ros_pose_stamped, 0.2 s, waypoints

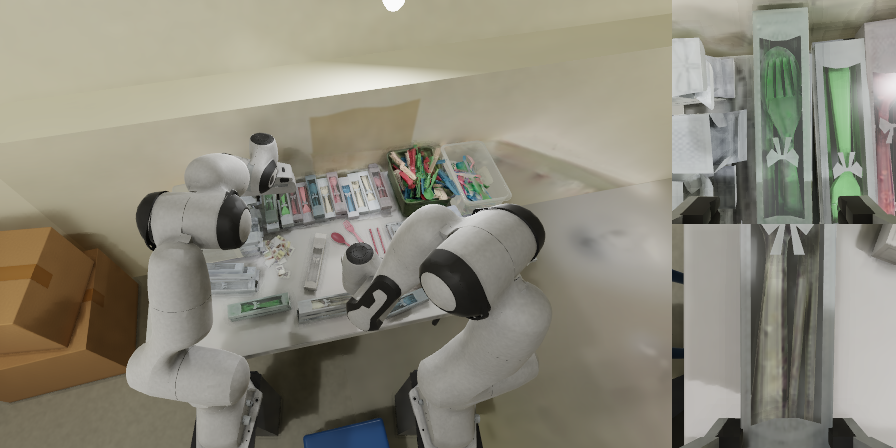R 273 -69 66, -1 0 -100, 98 19 -1, 38. L 641 236 106, -2 10 -99, 17 -98 -11, 62. Camera -164 -18 1148, 55 1 -84, -1 -100 -2
right_pose: {position: {x: 0.2732, y: -0.0691, z: 0.0662}, orientation: {x: -0.636, y: -0.772, z: 0.003, w: 0.001}}
right_gripper: {position: 0.0377}
left_pose: {position: {x: 0.6405, y: 0.2361, z: 0.1064}, orientation: {x: -0.995, y: -0.083, z: 0.004, w: 0.053}}
left_gripper: {position: 0.0617}

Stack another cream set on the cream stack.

right_pose: {position: {x: 0.2735, y: -0.0687, z: 0.0662}, orientation: {x: -0.636, y: -0.772, z: 0.003, w: 0.000}}
right_gripper: {position: 0.0000}
left_pose: {position: {x: 0.6396, y: 0.2361, z: 0.1007}, orientation: {x: -0.995, y: -0.088, z: 0.004, w: 0.053}}
left_gripper: {position: 0.0618}
